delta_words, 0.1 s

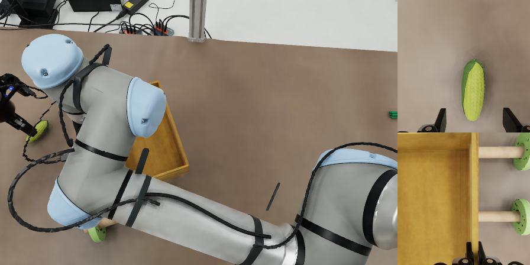R -181 596 230, 0 100 0, -94 0 -33, 8. L -521 767 332, 0 100 0, 86 0 -51, 67. Camera 834, 4 92 39, 100 -4 0

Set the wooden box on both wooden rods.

R left 32 down 41 near 39 close 8 L right 0 open 1
